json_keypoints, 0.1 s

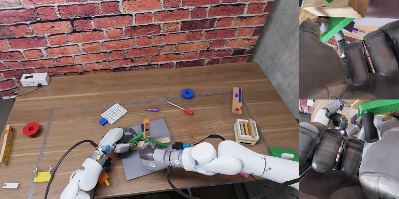R 440 6 90, 89 3 -45, 4 -100 1, 15, tips -53 -154 227, -52 -176 228, -26 -147 132, -5 -150 127, 11 -158 120. L 510 54 50, 10 -70 -71, 99 8 6, 9, tips -67 159 213, -67 176 214, -34 149 119, -14 153 120, 4 157 115. Camera 41 66 873, 64 -10 -76, -15 -99 0
{"right": {"points": [333.3, 2.3, 144.2, 439.7, 23.6, 90.0, 441.1, -10.9, 90.3], "thumb": [-52.8, -154.0, 227.3], "index": [-52.2, -176.4, 228.4], "middle": [-26.2, -147.2, 132.5], "ring": [-5.1, -149.9, 127.0], "little": [11.4, -158.2, 120.4]}, "left": {"points": [498.3, 137.9, 135.4, 525.1, 55.4, 51.2, 495.8, 53.0, 49.3], "thumb": [-67.1, 158.6, 212.7], "index": [-67.3, 175.9, 213.7], "middle": [-33.8, 149.3, 119.4], "ring": [-14.3, 153.1, 119.5], "little": [3.8, 157.1, 114.7]}}

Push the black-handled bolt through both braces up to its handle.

{"right": {"points": [341.4, 2.6, 145.0, 448.3, 16.1, 91.1, 449.0, -3.9, 91.3], "thumb": [-52.9, -153.8, 227.4], "index": [-52.1, -176.3, 228.4], "middle": [-26.2, -147.2, 132.4], "ring": [-5.1, -149.9, 127.1]}, "left": {"points": [498.3, 137.8, 135.4, 520.6, 54.9, 50.9, 500.7, 53.3, 49.6], "thumb": [-67.3, 158.3, 212.8], "middle": [-33.8, 149.2, 119.5], "little": [3.8, 157.2, 114.6]}}
